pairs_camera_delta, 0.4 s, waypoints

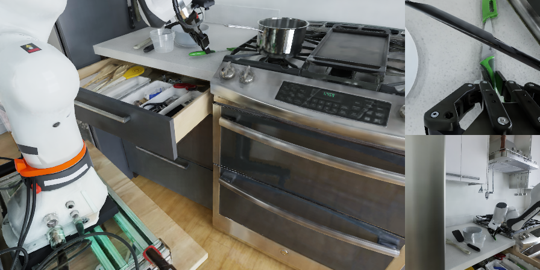R 16 -351 1066, 46 54 70, 49 51 -71, 17. Camera 369, -2 -81 -59

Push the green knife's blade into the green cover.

position x=+2 y=+0 z=+0 rotation rx=+0.0 ry=-0.1 rz=+0.2 grip=-17
